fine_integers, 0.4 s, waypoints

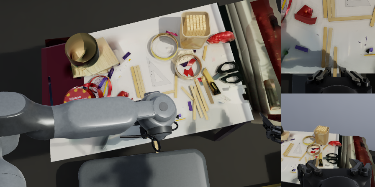R 292 -349 248, 78 18 -60, 24 -97 3, 89. L 297 -43 14, 0 0 -100, 6 -100 0, 22. Camera 121 22 1121, 28 -3 -96, -11 -99 0
29184,-34943,24767,-27093,-3541,-13632,8940,29722,-4269,1367,31392,928,64,2182

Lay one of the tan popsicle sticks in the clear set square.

29184,-34943,24767,-27093,-3541,-13632,8940,29689,-4376,1094,31383,868,31,2136
